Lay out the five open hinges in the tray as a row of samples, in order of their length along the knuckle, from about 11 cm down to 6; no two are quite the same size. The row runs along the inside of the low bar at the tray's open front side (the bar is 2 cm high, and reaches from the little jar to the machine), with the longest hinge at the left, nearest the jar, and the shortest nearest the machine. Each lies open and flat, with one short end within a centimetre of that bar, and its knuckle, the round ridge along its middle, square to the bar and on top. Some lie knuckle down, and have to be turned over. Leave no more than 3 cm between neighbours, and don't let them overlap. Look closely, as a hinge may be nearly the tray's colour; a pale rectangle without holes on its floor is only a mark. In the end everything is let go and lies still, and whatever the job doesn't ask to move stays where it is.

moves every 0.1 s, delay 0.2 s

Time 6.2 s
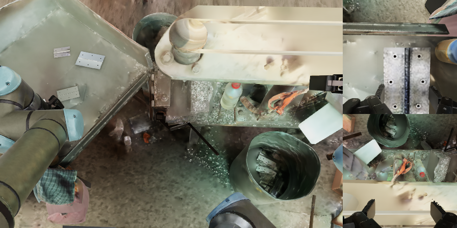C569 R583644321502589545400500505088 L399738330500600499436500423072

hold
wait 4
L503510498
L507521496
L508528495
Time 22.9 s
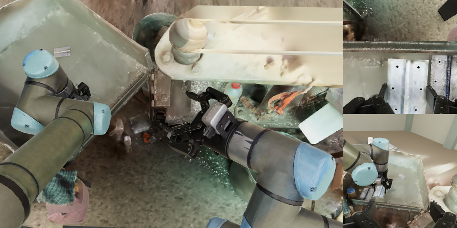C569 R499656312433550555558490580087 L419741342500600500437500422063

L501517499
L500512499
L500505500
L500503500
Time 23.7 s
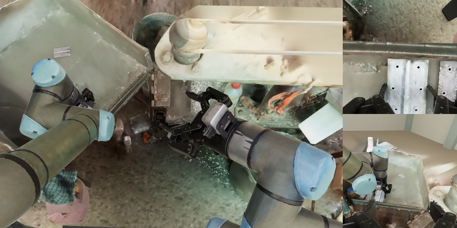C569 R499656312433550555558490580087 L420748342500600500438500421063

L500496500500500500507
L500492500
L495482506500493500500
L491476511500486500500
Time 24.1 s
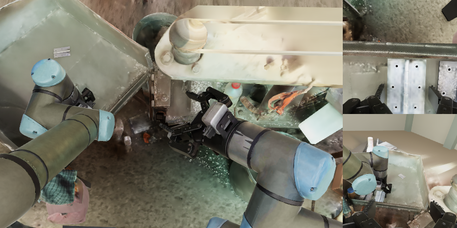C569 R499656312433550555558490580087 L420747342500600499438499421070

L481473522501472500485
L475474528501464500485
L469479535500455500485
L468484535500454500500
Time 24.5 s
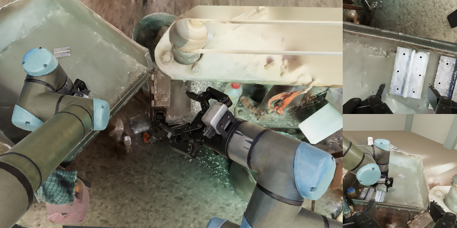C569 R499656312433550555558490580087 L414738348500600500464500407056

L471491531500459500500
L476495525500466500500
L484499516500480500500
L489500511500490500500
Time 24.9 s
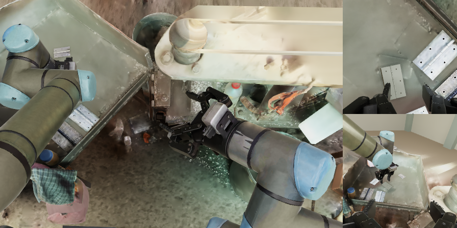C569 R499656312433550555558490580087 L404734360500600500516500401055

L495500505
L498500503
hold
hold
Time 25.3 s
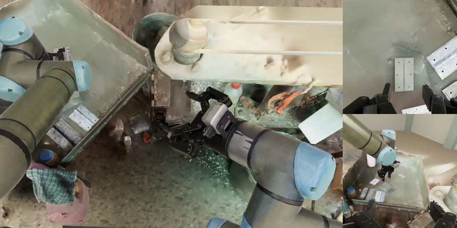C569 R499656312433550555558490580087 L402734363500600500524500403055

L502509501
L505519503
L506529503
L506531502500499500500
L503526500
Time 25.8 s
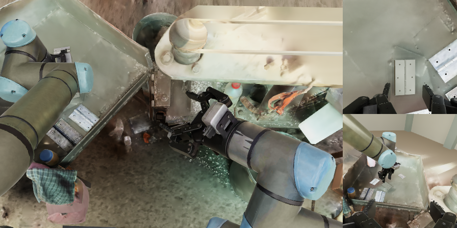C569 R499656312433550555558490580087 L403739364500600500524500403055

L502520500
L500512499
L500508499
L500504499
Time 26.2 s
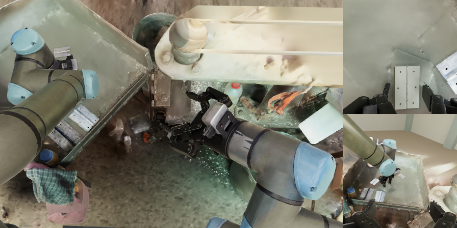C569 R499656312433550555558490580087 L404747364500600500525500403055

L500502499
hold
hold
hold
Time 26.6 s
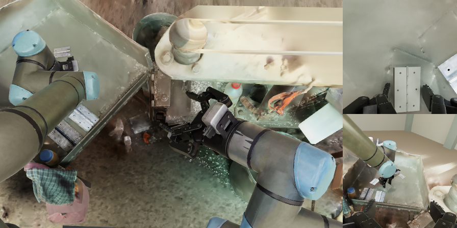C569 R499656312433550555558490580087 L404748364500600500525500403055

hold
R500500500500500500480 L500500500500500500470
R500500500500500500480 L500500500500500500470
R490504503500500500481 L500500500500500500470
R480507505499501501500 L500500500500500500482
R459516510 L500497500500500500482
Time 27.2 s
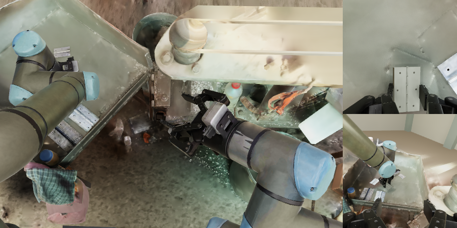C569 R498656313433550555559489580067 L404748364500600500525500403043

R447521513498502502500 L500495500500500500482
R433527516497501502500 L499482499499505497490
R431528518497502502500 L497471498499511494490
R430529520497502502500 L494454495498521488490
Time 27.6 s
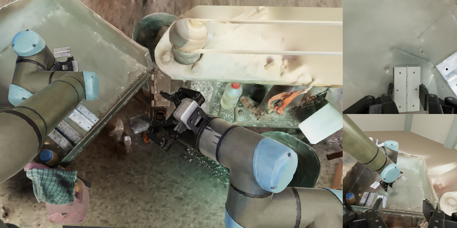C569 R481662317433550555560492579067 L404746363501600499524499403043

R430529521497502502500 L493447492497528484490
R430530521497502502500 L491441490496534480490
R431529522498502502500 L490443488496536479490
R432530523498502502500 L489448488496537479490
